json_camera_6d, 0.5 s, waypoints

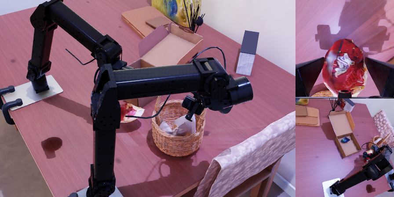R 138 -32 965, -11 -17 98, 47 -88 -10, 51. L -124 46 1178, -1 80 60, 11 -60 79, 80. Camera 854, 0 -77 -64
{"right": {"position": [0.138, -0.032, 0.965], "rotation": [-0.878, -0.446, -0.174, 0.467, -0.879, -0.099], "gripper": 0.051}, "left": {"position": [-0.124, 0.046, 1.178], "rotation": [-0.994, -0.072, 0.084, 0.110, -0.600, 0.792], "gripper": 0.080}}

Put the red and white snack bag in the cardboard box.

{"right": {"position": [0.138, -0.032, 0.964], "rotation": [-0.878, -0.445, -0.173, 0.466, -0.879, -0.100], "gripper": 0.050}, "left": {"position": [-0.134, -0.034, 1.205], "rotation": [-0.990, -0.100, 0.103, 0.143, -0.594, 0.792], "gripper": 0.077}}
